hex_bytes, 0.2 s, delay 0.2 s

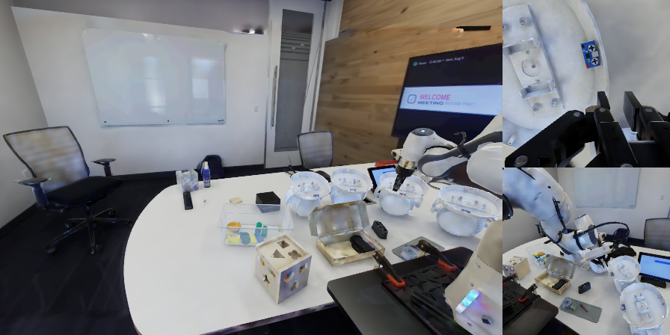R 771 443 956, 19 91 36, -66 39 -65, 21. Camera 655, 1 35 94, 100 -3 0

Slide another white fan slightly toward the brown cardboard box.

8008007FB801800810C4B
